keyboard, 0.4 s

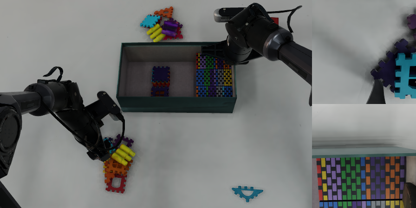R 130 779 456, 1 97 24, 100 0 -5, 2. L -214 827 252, 11 98 -17, 60 -21 -77, 61. Camera 856, -8 91 40, 100 8 0

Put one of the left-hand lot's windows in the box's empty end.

R> x2
